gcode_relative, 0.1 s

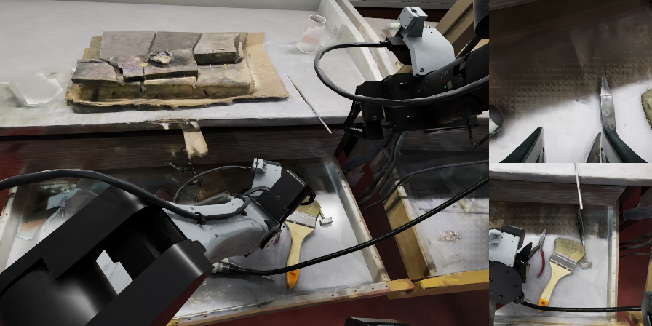R 275 -275 368, 46 1 -89, 1 -100 0, 98. L 330 -149 63, 63 -20 -75, -30 -95 0, 38. Camera 57 -2 622, 55 -20 -81, -20 -97 10

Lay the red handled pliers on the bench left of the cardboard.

T2 G91 G1 X0.4 Y-3.5 Z-2.8 A0.1 B0.0 C-0.2 S37.6
